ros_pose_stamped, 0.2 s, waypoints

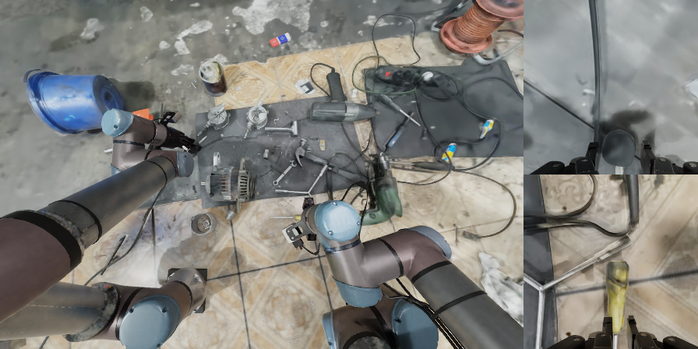R 253 -105 76, 0 0 -100, -100 -1 0, 16. L 555 334 19, 18 -35 -92, 71 69 -13, 44. Camera 258 40 739, 23 1 -97, 0 -100 -1
right_pose: {position: {x: 0.2525, y: -0.1048, z: 0.0759}, orientation: {x: 0.711, y: -0.703, z: 0.002, w: 0.001}}
right_gripper: {position: 0.0164}
left_pose: {position: {x: 0.5551, y: 0.3339, z: 0.0186}, orientation: {x: 0.371, y: 0.907, z: -0.132, w: 0.152}}
left_gripper: {position: 0.0435}

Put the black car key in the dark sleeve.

right_pose: {position: {x: 0.2525, y: -0.1048, z: 0.0683}, orientation: {x: 0.708, y: -0.706, z: 0.002, w: 0.001}}
right_gripper: {position: 0.0442}
left_pose: {position: {x: 0.5551, y: 0.3339, z: 0.0189}, orientation: {x: 0.372, y: 0.906, z: -0.132, w: 0.152}}
left_gripper: {position: 0.0040}
